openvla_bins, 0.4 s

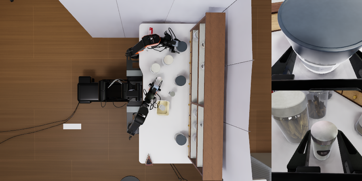R 190 -86 1917, 49 -85 20, 86 50 2, 43. L 370 -357 1954, 89 23 38, -26 97 2, 85. Camera 2001, 1 3 -100

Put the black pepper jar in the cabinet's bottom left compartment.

134 139 105 126 127 134 78 134 129 100 128 128 121 194
